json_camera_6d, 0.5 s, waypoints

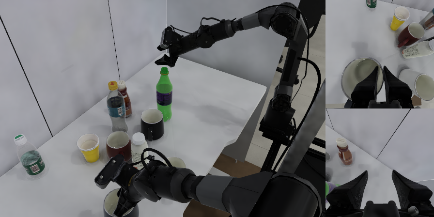R -12 -214 1037, -75 17 64, 12 -91 39, 62. L -97 225 689, -36 40 84, 50 -67 54, 13. Camera 754, 0 -74 -67
{"right": {"position": [-0.012, -0.214, 1.037], "rotation": [-0.655, -0.369, -0.659, 0.123, -0.913, 0.389], "gripper": 0.062}, "left": {"position": [-0.097, 0.225, 0.689], "rotation": [-0.784, -0.619, -0.042, 0.504, -0.674, 0.540], "gripper": 0.013}}

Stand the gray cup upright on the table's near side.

{"right": {"position": [-0.074, -0.209, 1.001], "rotation": [-0.779, -0.240, -0.580, -0.063, -0.890, 0.453], "gripper": 0.042}, "left": {"position": [-0.088, 0.275, 0.713], "rotation": [-0.799, -0.599, -0.041, 0.480, -0.678, 0.557], "gripper": 0.000}}
